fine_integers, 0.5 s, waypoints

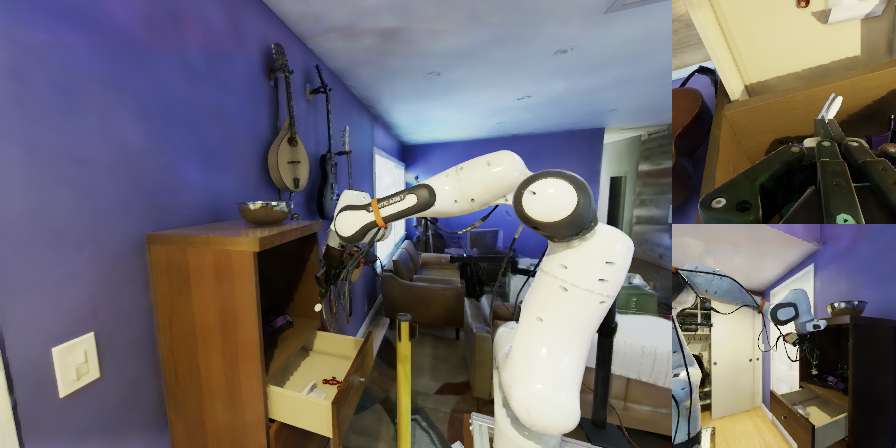R 523 -125 380, 36 6 -93, 16 98 12, 1. Camera 121 604 702, 43 -90 -12, -90 -42 -4
52337,-12458,38038,2531,27688,1283,146

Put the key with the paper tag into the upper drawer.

52986,-14807,21107,3801,27702,-611,23
